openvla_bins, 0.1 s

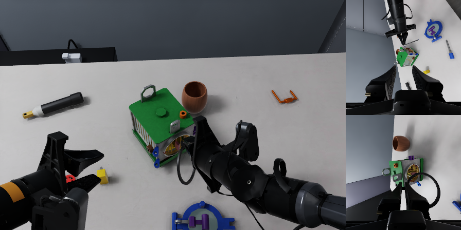R 39 61 650, -40 -27 87, 21 90 37, 7. L -132 89 493, 55 -20 81, -20 91 36, 40. Camera 719, 0 -59 -81

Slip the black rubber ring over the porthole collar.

128 129 130 127 127 142 0 128 128 128 128 128 128 104
